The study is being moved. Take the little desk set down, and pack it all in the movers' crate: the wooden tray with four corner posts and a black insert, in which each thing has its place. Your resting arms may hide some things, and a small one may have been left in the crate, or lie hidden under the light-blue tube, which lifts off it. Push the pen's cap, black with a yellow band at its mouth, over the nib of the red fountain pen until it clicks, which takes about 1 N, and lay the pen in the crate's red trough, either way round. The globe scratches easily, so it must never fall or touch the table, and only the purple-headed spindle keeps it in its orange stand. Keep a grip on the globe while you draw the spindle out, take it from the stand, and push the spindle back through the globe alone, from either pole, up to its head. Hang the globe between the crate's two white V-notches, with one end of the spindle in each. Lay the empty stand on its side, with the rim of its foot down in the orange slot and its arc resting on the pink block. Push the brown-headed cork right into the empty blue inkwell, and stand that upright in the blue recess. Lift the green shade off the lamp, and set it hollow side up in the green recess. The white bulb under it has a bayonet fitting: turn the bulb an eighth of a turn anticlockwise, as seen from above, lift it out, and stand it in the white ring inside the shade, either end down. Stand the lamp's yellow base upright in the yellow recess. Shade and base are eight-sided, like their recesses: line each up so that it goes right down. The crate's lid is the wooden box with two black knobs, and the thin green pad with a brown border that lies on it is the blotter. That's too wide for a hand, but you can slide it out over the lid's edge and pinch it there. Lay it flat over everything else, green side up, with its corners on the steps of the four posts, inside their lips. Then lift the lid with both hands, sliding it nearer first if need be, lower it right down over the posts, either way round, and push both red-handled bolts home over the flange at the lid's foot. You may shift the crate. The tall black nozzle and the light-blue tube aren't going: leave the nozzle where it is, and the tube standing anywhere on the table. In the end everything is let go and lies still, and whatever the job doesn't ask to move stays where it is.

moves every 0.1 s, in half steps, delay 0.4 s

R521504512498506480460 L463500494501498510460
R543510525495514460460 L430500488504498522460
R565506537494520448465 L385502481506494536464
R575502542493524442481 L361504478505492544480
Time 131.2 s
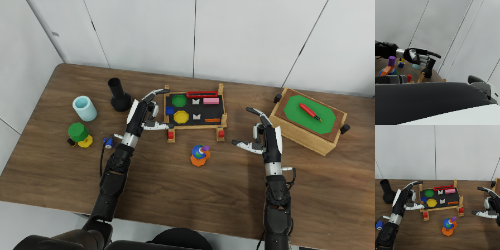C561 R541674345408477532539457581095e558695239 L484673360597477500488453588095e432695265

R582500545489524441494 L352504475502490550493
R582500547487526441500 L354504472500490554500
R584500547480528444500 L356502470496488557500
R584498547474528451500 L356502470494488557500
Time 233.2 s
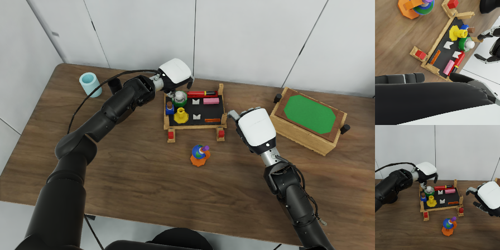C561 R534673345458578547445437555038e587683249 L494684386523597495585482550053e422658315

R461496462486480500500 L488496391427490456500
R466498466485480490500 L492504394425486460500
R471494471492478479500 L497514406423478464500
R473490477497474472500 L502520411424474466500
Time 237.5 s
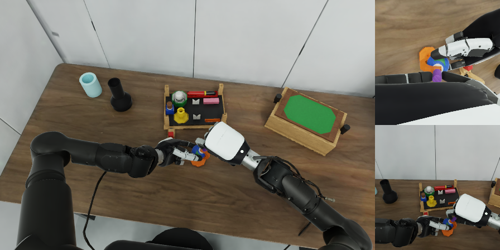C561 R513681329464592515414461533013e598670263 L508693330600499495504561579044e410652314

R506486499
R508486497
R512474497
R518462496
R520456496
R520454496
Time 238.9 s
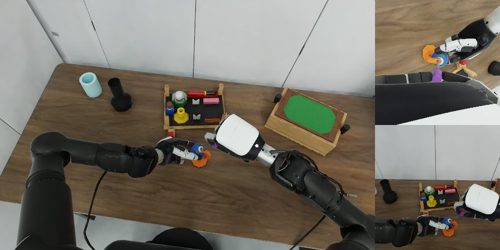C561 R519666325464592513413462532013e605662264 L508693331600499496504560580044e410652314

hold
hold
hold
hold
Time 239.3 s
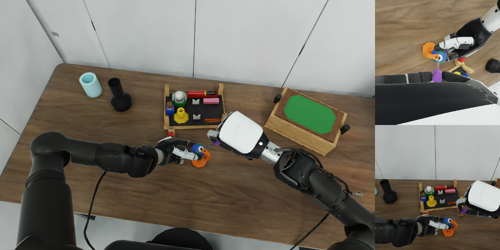C561 R520663326464592514414461532013e606660265 L508693331600499496504560580044e410652314

R502496500 L485494506
R502494500 L469486514
R502492500 L458480521e464450506
R502490500504500502493 L456476521e465442508
R502488500510502503493 L462466520
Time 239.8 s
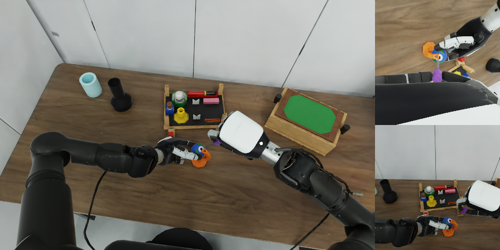C561 R520663326464592514414461532013e606659265 L508693331600499496504560580044e409650314

R502490500513502505493 L466464518
R496492500525504509493 L478452519509502493490
R492496501538508514493 L486446520515504486490
R487500493540508516493 L503450530529510475490e476492487
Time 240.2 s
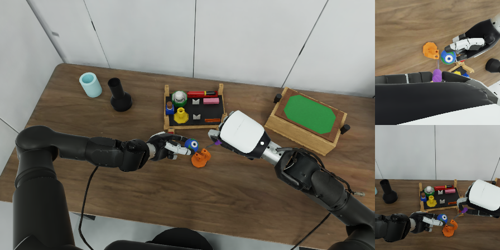C561 R521661326464592517414460531013e606660264 L501689335600499497503560580044e404643315

R486504487538506512493 L517458540542516465490e486518483
R489504489537508508493 L515476543547514471490
R489504491537508506493 L510488539548510476490
R489506491539510504493 L514488535550508480490
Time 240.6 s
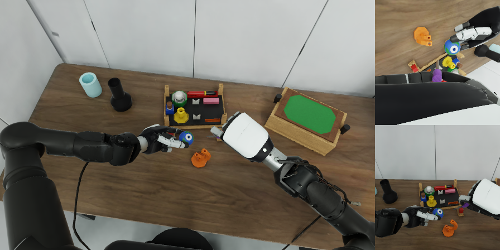C561 R521658328461584539417450525013e605665259 L499680337599492492511553584044e399639314

R489504493538510502493e448550454 L518486536555508486490
R487504491538510498493 L518482538557502491490
R489504495538512494493 L519478542558498495490e531556488
R489502495537510492493 L517478540552494498490e529554487
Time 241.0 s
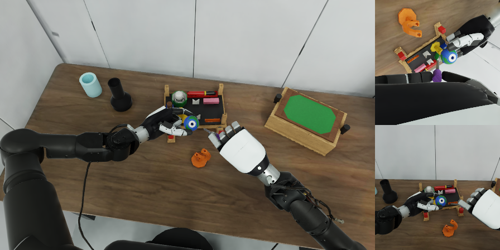C561 R519656327461566565420441512013e598675249 L502671345594478475529514595044e399643311

R487504495537510490493 L513482541544488499490
R486504498533510488493 L510490533533488504490
R486506502529508487493 L511490525525490505490
R487506514519504490493 L510490519521492504490e516520496
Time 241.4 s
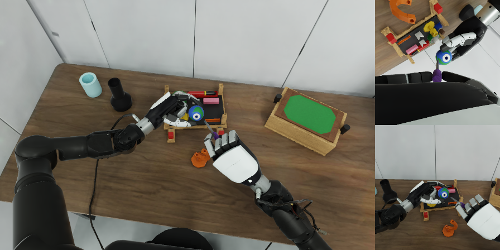C561 R518655326470544584418443501013e590682243 L506666352592487464532471590044e403651311

R489510525511502495493e459520511 L508490515514494502490e513522492
R491506525506502497493e458520507 L503494512508494501490
R494504521 L503502508506496503490
R497504512 L503502506504496502490
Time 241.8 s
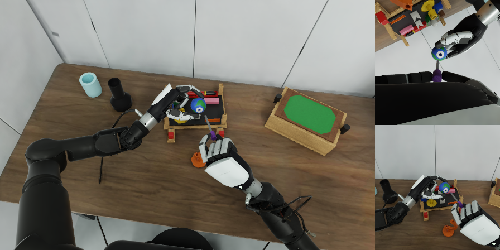C561 R516655327479526594413452494013e584686242 L508663358595500469527449582044e407655311

R497504508 L501500508504496502490
R496502504 L500500504
R496500500e488506497 Le501510494
R496500498e488506497 Le501512494
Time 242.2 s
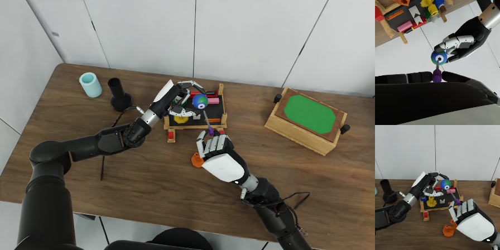C561 R515656331481523595412452494013e579688244 L509662359596502471525446580044e409657310

hold
R498504498 L502504500
hold
hold
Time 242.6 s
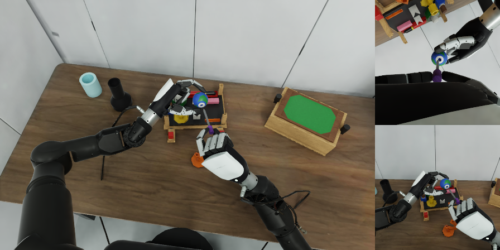C561 R515656332480523595412453493013e578688244 L509661360596503472524444579044e409657310

hold
hold
hold
hold
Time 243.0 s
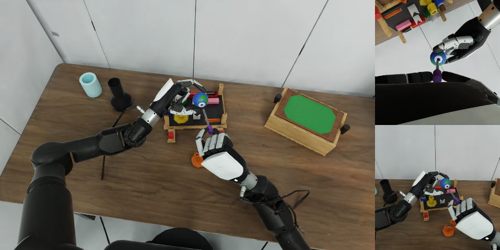C561 R514656331480523595412453493013e578688244 L509662360596503472524445580044e409658310

R496500504502504500493
R495502509504510500493
R491502509504512500493
R491502509502512502493
R495500509502506502493e465512496
R497500510e472510499
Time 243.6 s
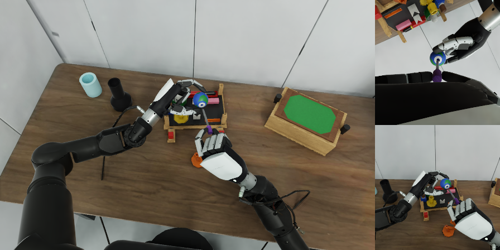C561 R514656332482521596411454493013e576689244 L509662360596503472524445580044e409658310

R502500514
R501500512
R499500510
R499500510
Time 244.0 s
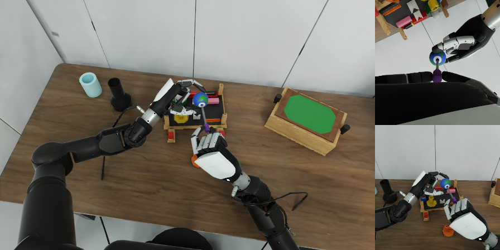C561 R512656333487519597411454497013e571691244 L509662360596503472524445580044e409658310

R500498514
R500498518
R500498518e483504510
R500500518e481504510
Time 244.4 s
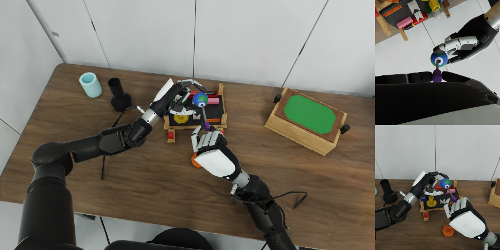C561 R512657335488520597411454498013e569692244 L509662360596503473524445580044e409658310

R502500520
R502500518
R502500518
R500500518
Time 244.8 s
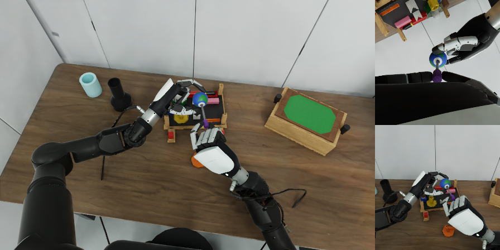C561 R512657338487520597411454498013e568692246 L509662361596503473524445580044e409658310

R502500518
R502500518
R500500520
R502500518
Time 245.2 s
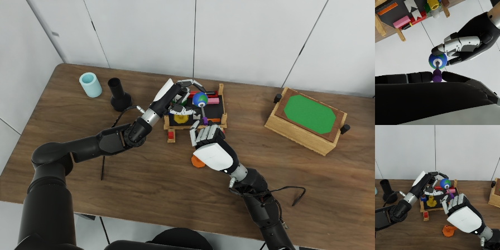C561 R511658340487520597411454498013e566692248 L509663361596503473524445580044e409658310

R502500518e485500512
R502500520e485502512
R502498520
R502498518
